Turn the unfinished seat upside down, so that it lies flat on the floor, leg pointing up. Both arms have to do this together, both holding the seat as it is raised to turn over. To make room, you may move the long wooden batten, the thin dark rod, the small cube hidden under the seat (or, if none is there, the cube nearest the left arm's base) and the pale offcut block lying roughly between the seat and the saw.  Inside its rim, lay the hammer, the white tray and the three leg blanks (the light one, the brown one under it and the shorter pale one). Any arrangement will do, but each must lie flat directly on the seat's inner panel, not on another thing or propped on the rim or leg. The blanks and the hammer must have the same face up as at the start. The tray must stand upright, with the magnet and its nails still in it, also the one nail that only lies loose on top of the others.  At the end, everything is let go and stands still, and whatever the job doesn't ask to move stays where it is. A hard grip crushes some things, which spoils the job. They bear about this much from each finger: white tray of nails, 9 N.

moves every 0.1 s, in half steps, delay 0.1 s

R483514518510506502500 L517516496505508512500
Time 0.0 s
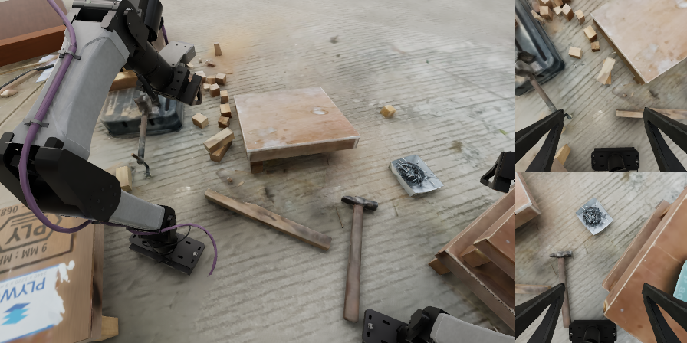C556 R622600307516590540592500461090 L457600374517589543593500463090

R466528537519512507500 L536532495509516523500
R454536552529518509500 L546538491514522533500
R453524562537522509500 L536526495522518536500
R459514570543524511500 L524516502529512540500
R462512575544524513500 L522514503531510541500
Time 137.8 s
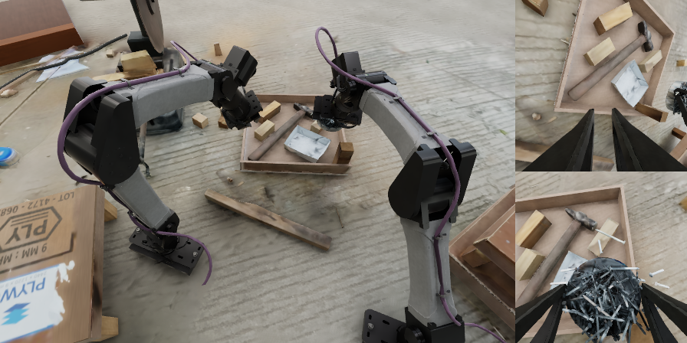C556 R561637395506584553599503484085 L498630384535586538586455522019

R448570518502508492490 L467440506545548503500
R456574520504510493490 L474444506546548505500
R462572521506510493490 L480446507546546505500
R478556521506510493490 L493454504536536503500
R489560518506510491490 L495454505536534503500
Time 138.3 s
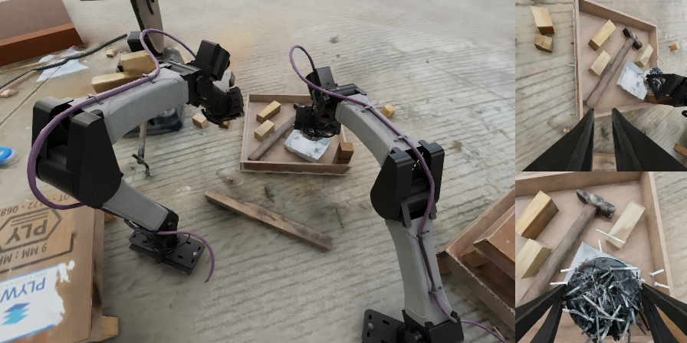C556 R549647395505586552599503485085 L489624385540579546591459492019

R498564514504510491490 L497454505536532503500
R503566511503510488490 L495456505534530503500
R504554507502508490490 L495454505538530504500
R504542509502508490490 L497452505538532504500
R504534507502506490490 L497456503536528503500
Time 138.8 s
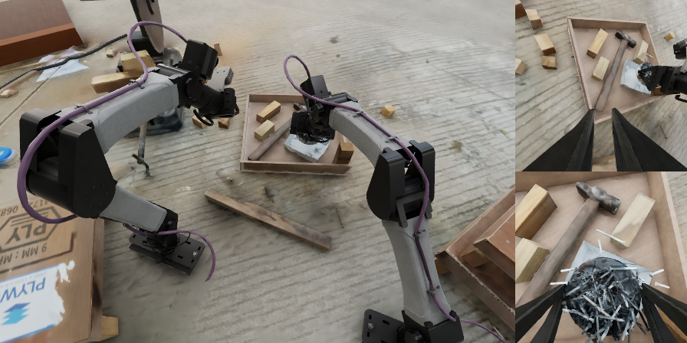C556 R548653396506585552599503483085 L486622386543575550590467472019

R502526509502506490490 L499454504535526501500
R502526507502506490490 L501456504533524500500
R502526507502506490490 L499456504531522500500
R503524505502506490490 L499454506531520502500
R505518503501504494490 L501456504529518499500
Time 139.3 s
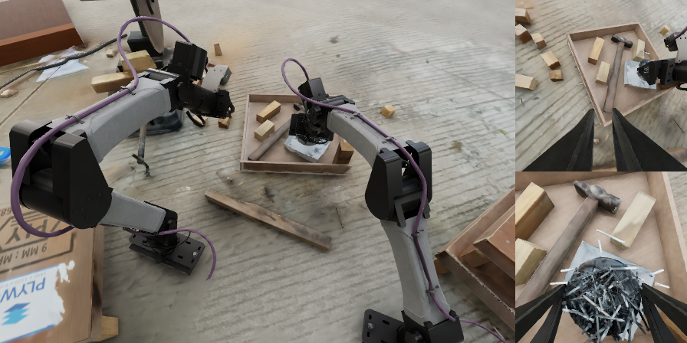C556 R548655397508584553598502482085 L482620386545571554587476457019

R506508501 L508460502523514498500
R508500502 L510466502518512494500
R508498502 L512468501514508493500
R504498499 L512468503512506493500
R505500497 L512468503512506493500
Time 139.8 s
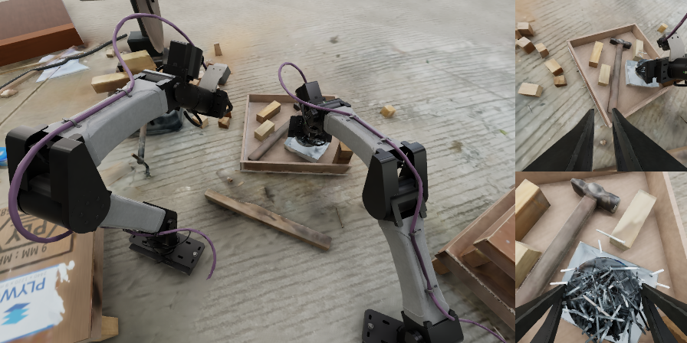C556 R548657397511584554598500481085 L482618386547569556586481452019

R503500497 L510472502512506493500
L508478502510504494500
R500494500 L504488501505502497500
R500494500
R500494500 L500504500
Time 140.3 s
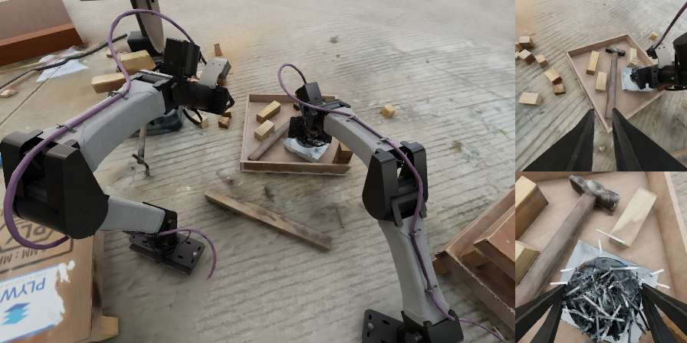C556 R548658397511584553598499481085 L483614386550564558584481449019

R500494500 L500504500
R500494500 L500504500
R498494500 L500504500
R498494500
R498496500 L500504500
R500494500 L500504500
R500494500
R500496500
R497506497
R495518495500502500490 L498504500
R497532497
R499542498
R498538500
R498536501
R497534503
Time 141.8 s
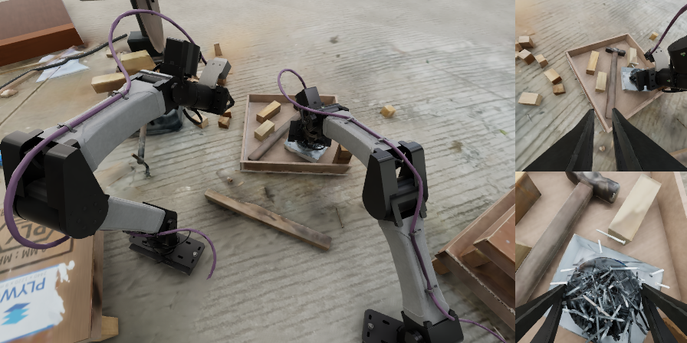C556 R548662396512585552598499480085 L483614386550564558584481449019

R497534505
R497534503
R497536503
R498542501
R498546500
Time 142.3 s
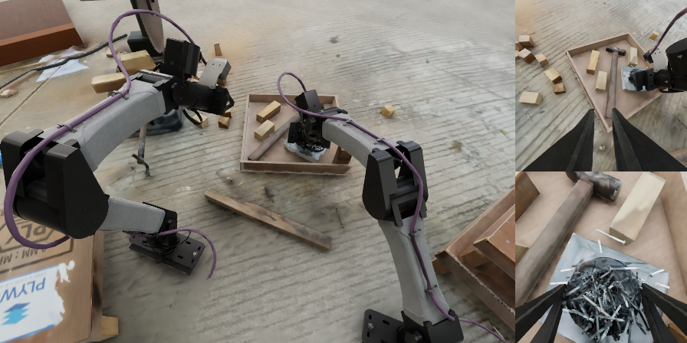C556 R548663396511584553598500480085 L483614386550564558584481449019

R500544500
R500540500
R498536500
R500536500
R500538498
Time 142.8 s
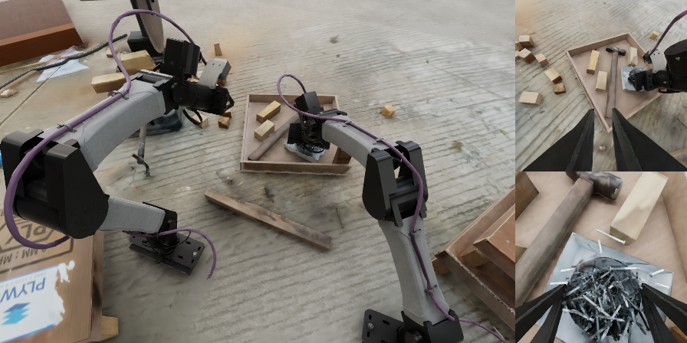C556 R548664397511584554598500480085 L483614386550564558584481449019

R499538498
R500534498
R501526496
R501514496
R501508496
